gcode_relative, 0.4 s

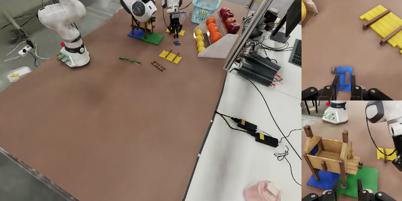R 327 -122 235, -25 76 -60, 94 33 2, 30. L 507 82 59, 44 -39 -81, -67 -75 0, 23. Camera 861 -1141 862, -23 53 -82, 88 47 6

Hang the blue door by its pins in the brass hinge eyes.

T1 G91 G1 X0.1 Y0.6 Z-0.1
T2 G91 G1 X2.2 Y-2.4 Z-11.5 A0.0 B0.0 C0.0 S23.5
